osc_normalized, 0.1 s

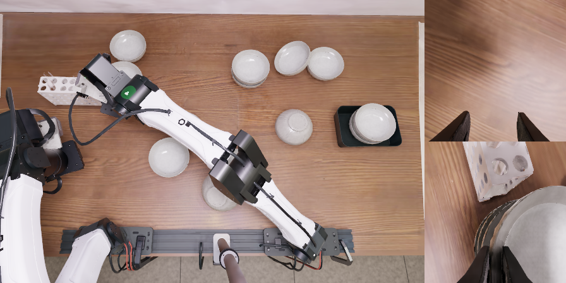R 376 262 128, 39 49 -78, 92 -29 28, 10. L 194 347 141, 24 16 -96, 40 -91 -6, 37. Camera 59 -4 785, 28 -1 -96, 1 -100 1

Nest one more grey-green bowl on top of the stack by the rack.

[0.001, 0.001, 0.002, 0.000, 0.000, 0.000, 1.00, 0.000, 0.000, 0.000, 0.000, 0.000, 0.000, 0.22]
